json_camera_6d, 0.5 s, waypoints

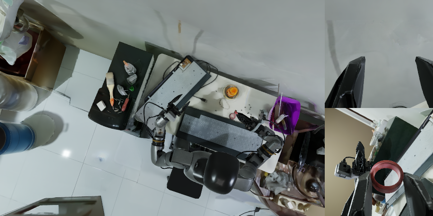R 368 34 1049, -83 -56 7, 26 -27 93, 28. L 105 -41 1029, 66 -67 -34, 74 66 13, 45. Camera 1243, -1 -11 -99
{"right": {"position": [0.368, 0.034, 1.049], "rotation": [0.501, -0.781, -0.373, 0.261, -0.274, 0.925], "gripper": 0.028}, "left": {"position": [0.105, -0.041, 1.029], "rotation": [-0.140, 0.339, -0.930, 0.736, 0.664, 0.132], "gripper": 0.045}}

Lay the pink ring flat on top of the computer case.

{"right": {"position": [0.314, -0.015, 1.029], "rotation": [0.554, -0.799, -0.233, 0.005, -0.276, 0.961], "gripper": 0.000}, "left": {"position": [0.182, -0.038, 1.029], "rotation": [-0.204, 0.422, -0.883, 0.563, 0.789, 0.247], "gripper": 0.046}}
